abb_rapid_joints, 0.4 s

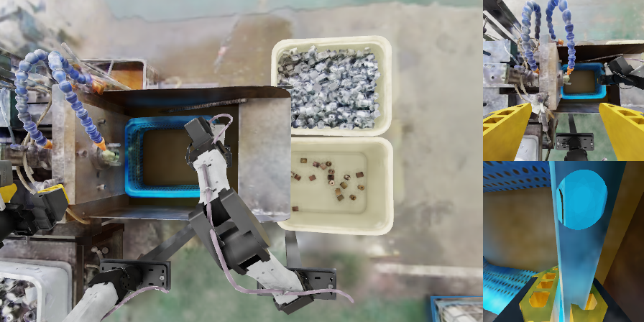R joints 32 137 82 -31 -10 32, 338 16 77, -4 19 -98, -1 -98 -18, 4. L joints 12 76 99 -83 6 12, 274 273 500, 50 1 -87, -1 -100 -2, 94. Camera 330 -191 1022, 0 13 -99, 0 -99 -13
T_ROB_R: MoveAbsJ [31.8,137.5,81.7,-30.8,-9.6,32.3], vmax, fine, tool0;
T_ROB_R: g_MoveTo 3.8;
T_ROB_L: MoveAbsJ [12.4,76.0,98.5,-83.3,5.9,12.0], vmax, fine, tool0;
T_ROB_L: g_MoveTo 94.0;

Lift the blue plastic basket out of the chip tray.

T_ROB_R: MoveAbsJ [33.6,138.4,83.4,-29.5,-8.4,34.7], vmax, fine, tool0;
T_ROB_R: g_MoveTo 37.2;
